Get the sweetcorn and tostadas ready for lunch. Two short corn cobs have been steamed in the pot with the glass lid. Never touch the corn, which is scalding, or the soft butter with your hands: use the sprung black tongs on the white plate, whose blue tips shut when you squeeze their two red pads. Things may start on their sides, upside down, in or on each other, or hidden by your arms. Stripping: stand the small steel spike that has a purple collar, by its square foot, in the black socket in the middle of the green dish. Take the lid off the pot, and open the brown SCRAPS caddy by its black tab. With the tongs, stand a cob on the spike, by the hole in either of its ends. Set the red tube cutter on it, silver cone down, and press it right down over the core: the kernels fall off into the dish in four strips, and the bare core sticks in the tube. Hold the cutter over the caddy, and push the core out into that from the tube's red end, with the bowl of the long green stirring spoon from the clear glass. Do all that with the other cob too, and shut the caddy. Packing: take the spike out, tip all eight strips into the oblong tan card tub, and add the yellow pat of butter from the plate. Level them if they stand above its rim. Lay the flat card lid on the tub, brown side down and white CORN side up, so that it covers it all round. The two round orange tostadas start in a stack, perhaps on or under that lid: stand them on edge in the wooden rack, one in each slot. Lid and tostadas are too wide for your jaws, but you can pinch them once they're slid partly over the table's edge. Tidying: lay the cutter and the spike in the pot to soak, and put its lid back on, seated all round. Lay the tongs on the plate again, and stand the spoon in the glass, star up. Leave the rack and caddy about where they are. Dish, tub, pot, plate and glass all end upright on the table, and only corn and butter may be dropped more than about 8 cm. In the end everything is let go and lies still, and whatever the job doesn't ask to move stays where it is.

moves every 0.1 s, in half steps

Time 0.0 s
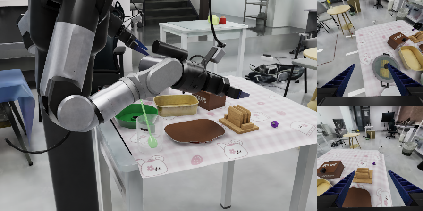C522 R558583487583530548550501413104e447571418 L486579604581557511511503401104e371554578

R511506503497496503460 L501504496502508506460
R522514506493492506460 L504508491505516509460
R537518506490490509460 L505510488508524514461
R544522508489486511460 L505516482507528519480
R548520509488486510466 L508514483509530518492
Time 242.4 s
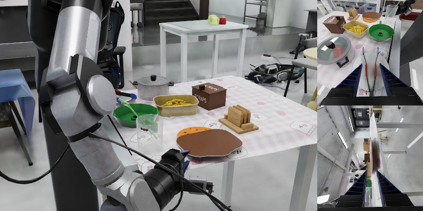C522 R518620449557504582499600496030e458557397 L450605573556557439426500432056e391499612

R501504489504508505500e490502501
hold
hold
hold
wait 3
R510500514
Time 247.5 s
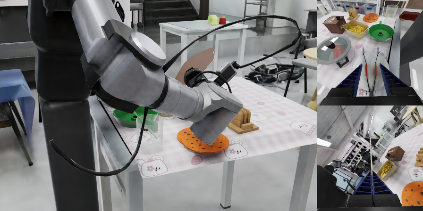C522 R525572494495494600563577508003e484539392 L450605573556557439426500432056e391499612

R497440549499472473497
R497440549499474473497
R495440549499474473497
R495440547497472474497
R496440547496472472497
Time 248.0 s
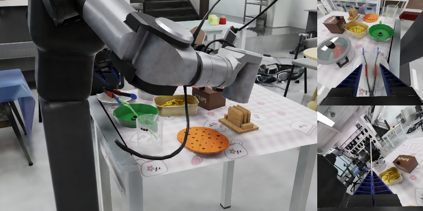C522 R525558506472501596576561522003e498535399 L450605573556557439426500432056e391499612

R498442546498474471497
R496442547499474473497
R495466526498484486497
R498486507501494496497
R495502497
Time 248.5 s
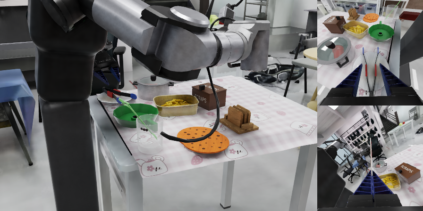C522 R525550513460507591581550531003e507531406 L450605573556557439426500432056e391499612

R496498499
R494498500
R494498500
R496498499
R496498499
R494498500
R493500498
R493500498
R495500497
R495500497
R496500499
R494498500
R493498498
R493498498
R495498497
R495498497
R495498497
R495498497
R495498497
R496498499
R498500499
hold
L506496500498500499500e500504500
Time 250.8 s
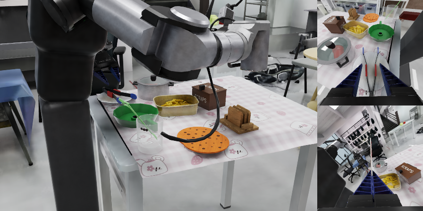C522 R525550513460507591581550532003e507531406 L450605573556557439426500432056e391500613

L529488498490496494500e498516501
L559478496481490491500e497534503
L581466494471486487500e497548503
L599452491464486483500e503560503
L609438488458488483500e511568501
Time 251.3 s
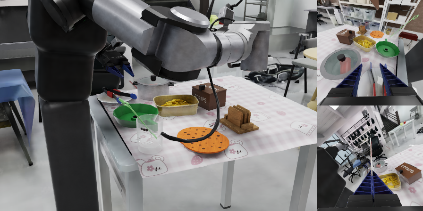C522 R524550513459507591581550532003e507531406 L469595570567534434433487427056e392511613

L612424483451492482500e519576501
L611414479448496484500e529580498
L603406475446502484500e540578495
L592402472446510486500e550574492
L577404470449514489500e557568488
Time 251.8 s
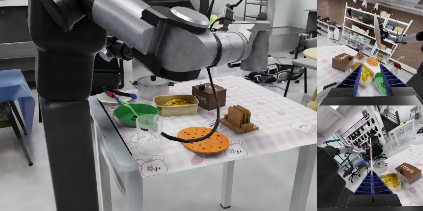C522 R524550513459507591581550532003e507531406 L494572563567490426429460442056e401531612

L565408471456516490500e559558488
L551418473460520492500e558548486
L537432477469518494500e552538485
L526450482478514496500e539526489
L515472487487510497500e525516493
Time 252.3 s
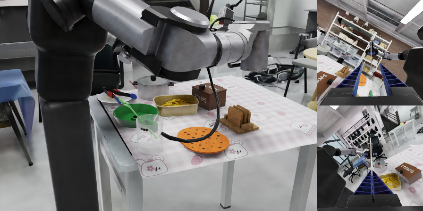C522 R524550513459507591581550532003e507531406 L504554556554464424420449467056e412541609

L507490496e512506497
hold
hold
hold
hold
L507494488499498498475
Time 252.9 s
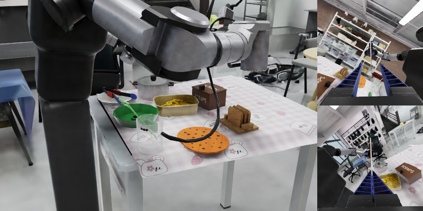C522 R524550513459507591581550532003e507531406 L505553556554463424420450468051e414542608

L514490477499498498475
L509490481498500499485
L508490485
L512490484
L510488485
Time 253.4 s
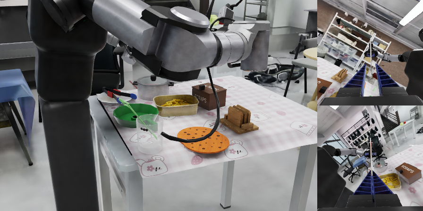C522 R524550513459507591581550532003e507531406 L508552551554462424420450468031e415542608

L509490489
L508492492
L506494492
L506494492
L506494490
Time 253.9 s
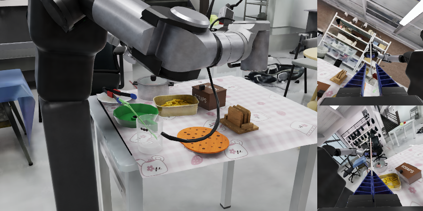C522 R524550513459507591581550532003e507531406 L509550549554462424420450468031e415543608

L506494490
L505494495
L501496498
hold
hold
hold
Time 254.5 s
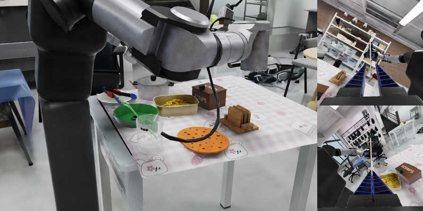C522 R524550513459507591581550532003e507531406 L510550548553462424420450468031e416543608

L502498499500500500470
L502498499500500500470
L500498500500500500484
L500500500
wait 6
R500500500500500500527
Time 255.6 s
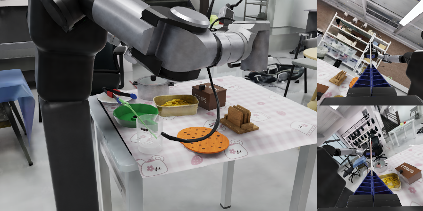C522 R524550513459507591581550532007e507531406 L510550548554462424420450468003e416543608

R500500500500500500527
R500500500500500500519
hold
hold
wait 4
R509498479
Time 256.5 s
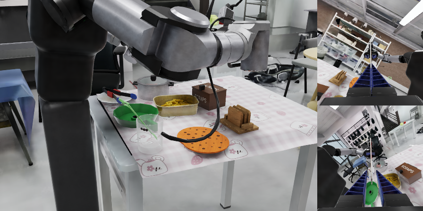C522 R525549513459507591581550533029e507530406 L510550548553462424420450468003e416543608

R519496457
R529476442
R528456438
R527432447
R521422457
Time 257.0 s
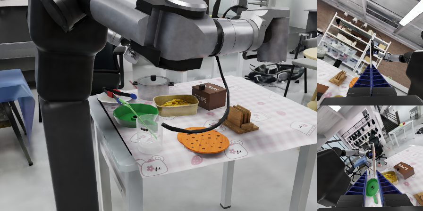C522 R530539499459507591580550532029e506524402 L510550548553462424420450468003e416543608

R512450478
R505486495
hold
hold
L499502498504498499498e498500501
L494510493509496495498e492500500
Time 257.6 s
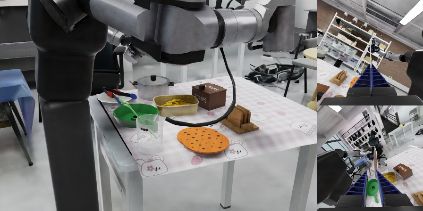C522 R532534498459507591581549532029e506521401 L510550548554463424419451466003e415543608

L489522489518494489498e485500500
L482534482527494486498e479502500
L479542479534492482498e471500500
L475546478540490474498e466500499
L471552477548490470498e460498499
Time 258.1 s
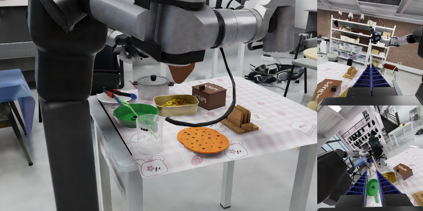C522 R532534498459507591581550532029e506521401 L505561543554478419416481449003e409543607

L469554480553490466498e456496498
L470554483556490463498e456494498
L471554487560492460498e453492496
L473550493563494457498e453492496
L475544499562494455498e455488494
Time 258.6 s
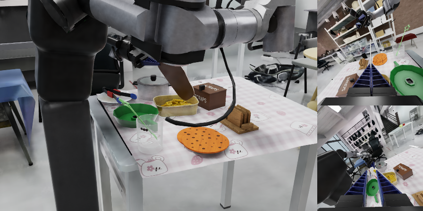C522 R532534498459507591581550532029e506521401 L498576539557505418425543450003e398541606

L478538504562496455498e455486496
L479532508563500457498e459486495
L485522513559500459498e463486494
L489514513553502460498e467486495
L491510513550502465498e472486495
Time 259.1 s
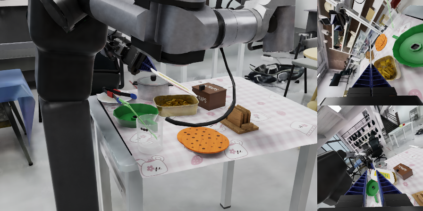C522 R532534498459507591581550532029e506521401 L494584542563525426452587488003e389538605

L493504512543502469498e474486495
L494500508535502476498e480488495
L496500507526502482498e485490498
L497496503514502490498e491494498
Le496498499
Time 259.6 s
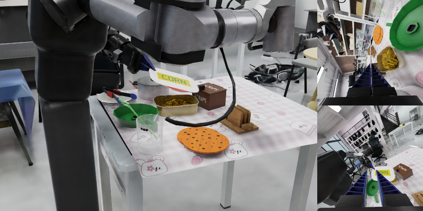C522 R532534498459507591581550532029e506521401 L493584544567531432467594511003e385536604

hold
hold
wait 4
L507520502
L511536501
L509530502
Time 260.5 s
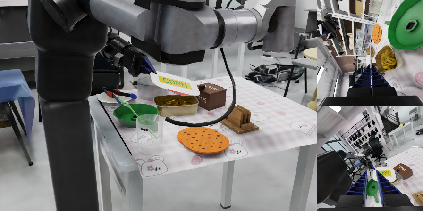C522 R532534498459507591581550532029e506521401 L494588545567531432468594511003e385539603

L506524500
L506524500500498500498
L504524501
L504520501
L504516499
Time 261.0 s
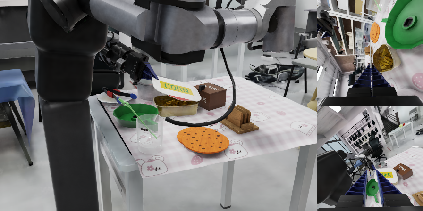C522 R532534498459507591581550532029e506521401 L496593545568531433467594511003e386543601

L502512499
L502508499
L502508499
L500510500
L500512500
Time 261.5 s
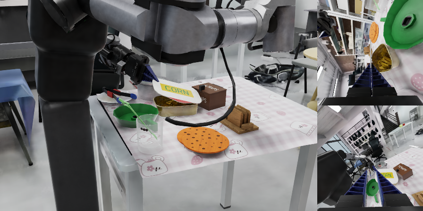C522 R532534498459507591581550532029e506521401 L496595545568531433467594511003e387545600

L499510498
L499504498
hold
hold
hold
L500502500500500500540
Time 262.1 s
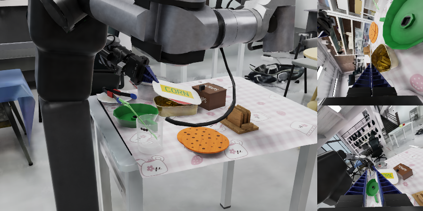C522 R532534498459507591581550532029e506521401 L496596545567531433467594511003e387546600

L500502500500500500540
L500500500500500500540
L499500498500500500537
L499500498500500500524
L500500500500500500510
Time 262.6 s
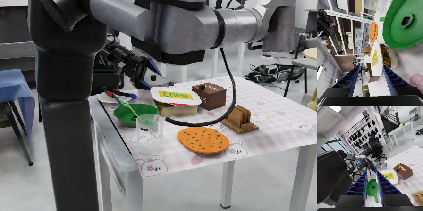C522 R532534498459507591581550532029e506521401 L496596545568531433467594511069e387546600

hold
hold
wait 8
L493500504
L486500508
L477502513
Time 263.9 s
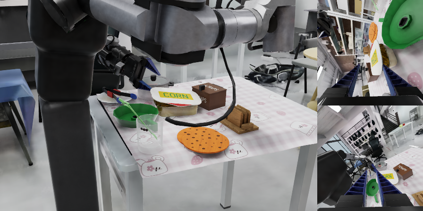C522 R532534498459507591581550532029e506521401 L494596546567531433467594511070e385545599

L473500514
L471500514
L471500516
L469482517
L470464519
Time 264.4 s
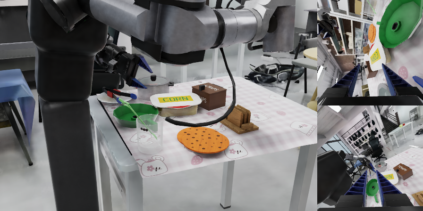C522 R532534498459507591581550532029e506521401 L487594550568531433467594511070e378541598

L474430511
L477408508
L488442503
L496486499
hold
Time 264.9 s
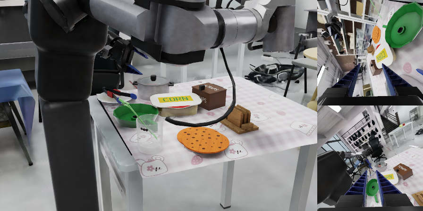C522 R532534498459507591581550532029e506522401 L483581552567531433467594511070e374530600

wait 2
R506506498501504504500e498506499
R522524498505512517500e492528500
R545550491512524534500e482558503
R567582479515538548500e467582501
R578618459516550558500e448596500
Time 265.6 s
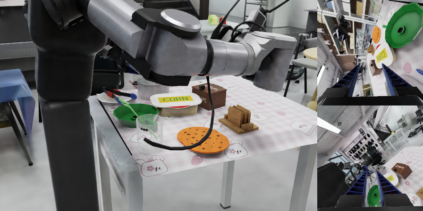C522 R542547495479490597570568522029e500534402 L483581552567531433467594511070e374530600

R575654433516560566500e427604500
R561688406514566571500e406602499
R535712382510570572500e393592503
R503720364505570569500e385578505
R466712358501564562500e386560507
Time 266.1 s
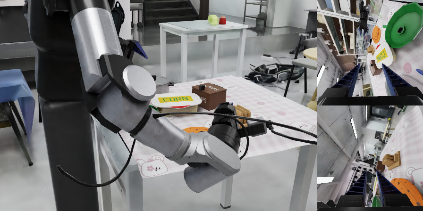C522 R551596468546487588523597502029e477557402 L483581552568531433467594511070e374530600

R444684368499556554500e398542508
R439642393497544542500e419526506
R456584433497528526500e449512504
R482532472498512509500e479504500
R498504494
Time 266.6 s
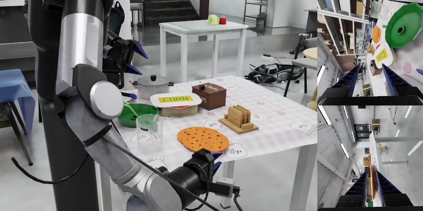C522 R541621449570503572498600498029e461562404 L483581552568531433467594511070e374530600

hold
hold
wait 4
R495500520
R490500538
R489500528
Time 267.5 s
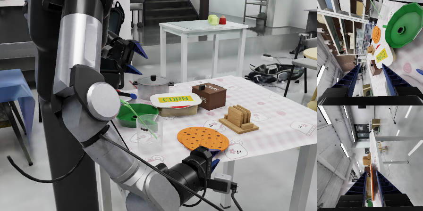C522 R540621454570503572498600498029e460563404 L483581552568531433467594511070e374530600

R491500521
R492502523
R491500526
R491502521
R492502517
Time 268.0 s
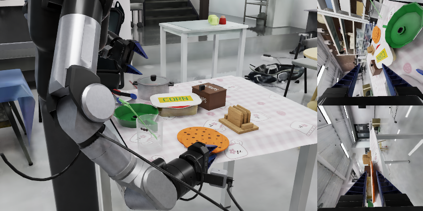C522 R539621459570503572498600498029e457563404 L483581552568531433467594511070e374530600

R494502514
R493502512
R494502514
R493504512
R494502508
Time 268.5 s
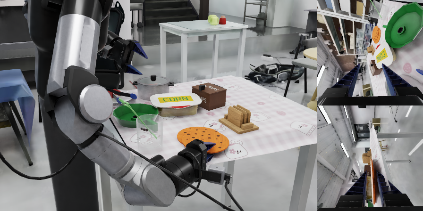C522 R539621463570503572498600498029e456564405 L483581552568531433467594511070e374530600

R496502501
R498502499
R498504499
R498502499
hold
hold
R498504499
R498504499
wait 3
R498500499498500501470
R498500499500500500470
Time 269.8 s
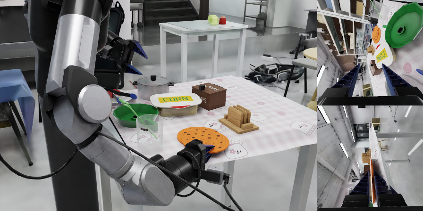C522 R538621463570503572498600497015e455564404 L483581552568531433467594511070e374530600

R499500498500500500484
hold
hold
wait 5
R502474501498498501496
R502446501498496499496
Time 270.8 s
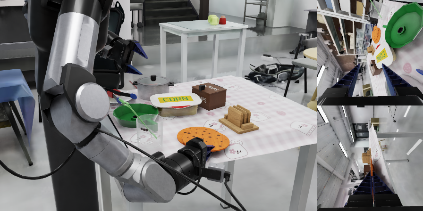C522 R538619463569505572497600496004e455561402 L483581552568531433467594511070e374530600

R504434513492486488496
R510442528486476481496
R515454531485474477496
R514462534485472477496
R510468535484472480496
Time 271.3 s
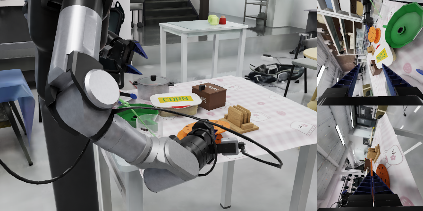C522 R541608469554507584515597483004e462554395 L483581552568531433467594511070e374530600

R512466534484472480496
R510468535484472480496
R512468534484472480496
R512468534484472480496
R512468534484472480496
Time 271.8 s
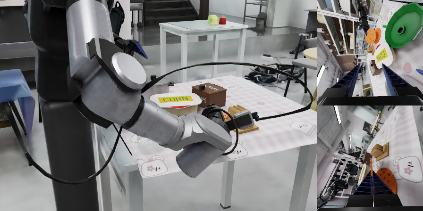C522 R544602476534514593538589473004e475548393 L483581552568531433467594511070e374530600

R509470533484472480496
R509470533484472480496
R509470533484472482496
R507468533484472482496
R507470533484472480496
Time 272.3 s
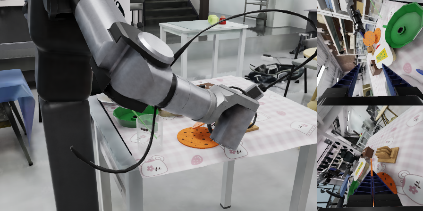C522 R548596483515526595559575470004e488540394 L483581552568531433467594511070e374530600

R507470533484470480496
R507470533484470480496
R511470530482472480496
R511472530482472482496
R511470530484472482496
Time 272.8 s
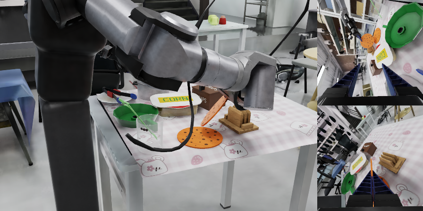C522 R551589491497541591578558477004e501532400 L483581552568531433467594511070e374530600

R510472528484472480496
R510472528482472480496
R510472528482472482496
R509472531482472482496
R509474531482472480496
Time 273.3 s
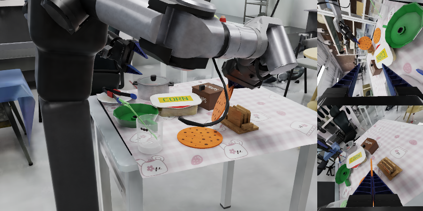C522 R554583498485558580592539489004e511525410 L483581552568531433467594511070e374530600

R509472531482472480496
R508472529482474482496
R510472528482472482496
R510474528482472482496
R511474530482472480496
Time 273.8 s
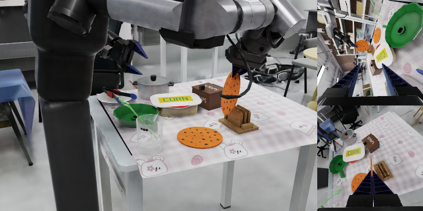C522 R558577505479573565597521507004e520518424 L483581552568531433467594511070e374530600

R509474526480472481496
R509474526482474482496
R512474528482474482496e516450564
R509476526480472481496e511446570
R513474523479472479496
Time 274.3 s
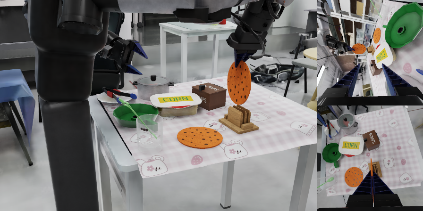C522 R561571512481587546596506529004e524508440 L483581552568531433467594511070e374530600

R511478524480474481496
R507496517487482489496
R503510510493490496496
R502518499493496498496e499488513
R497512503495494497496e498484509
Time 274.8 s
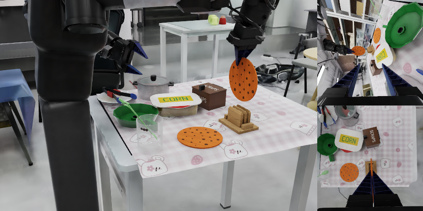C522 R563571516483591537592501539004e524504451 L483581552568531433467594511070e374530600

R501514498495494495496
R499514502497496497496
R497514505496494499496
R494510502
R495502497e500490500
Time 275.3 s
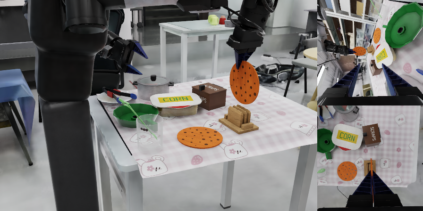C522 R564575516484593534590500543004e523504454 L483581552568531433467594511070e374530600

R497498497e500488494
R499500496
hold
R496498499
R494498500
R494498500
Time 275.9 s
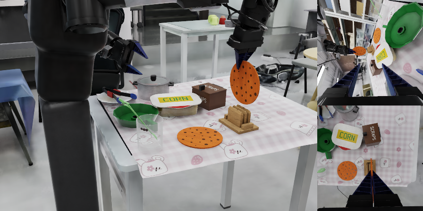C522 R564574516484593533590500543004e523503453 L483581552568531433467594511070e374530600

R496498499
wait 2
R496500499
R496500501
hold
R496500499
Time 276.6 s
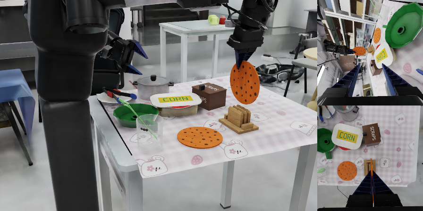C522 R564574516484593533590500543004e523503454 L483581552568531433467594511070e374530600

R496498499
R496498499
R496500499
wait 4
R501512498
R506522498500498500496
R504528499
R500524500
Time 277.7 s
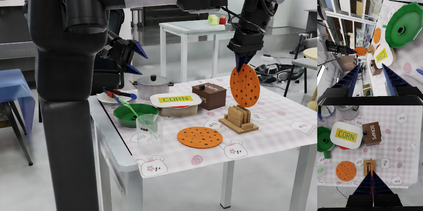C522 R564578516484593533590500544004e523505455 L483581552568531433467594511070e374530600

R499528498
R499534498
R498538499
R500534500e499504504
R500528500e500500506
